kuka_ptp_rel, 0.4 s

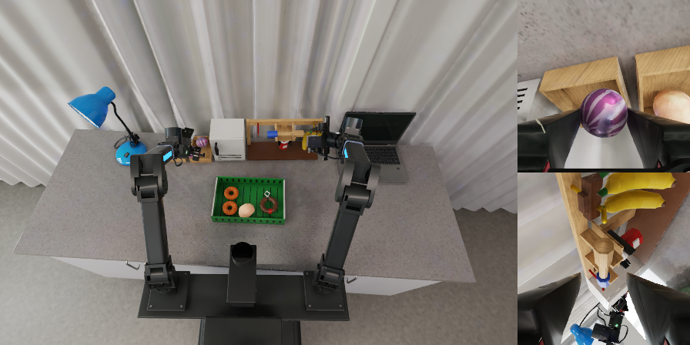R joints -14 127 93 -17 -45 -104, 552 -258 214, 60 58 -55, -67 -2 -74, 48. L joints 4 141 97 -13 11 16, 571 260 69, 53 -15 -83, 26 97 0, 48. Camera -133 -39 1094, 50 0 -86, 0 -100 0

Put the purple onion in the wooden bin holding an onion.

L: PTP_REL {A1 -0.57, A2 5.40, A3 3.51, A4 1.82, A5 -0.54, A6 -0.53}
L: GRIP(5.5)
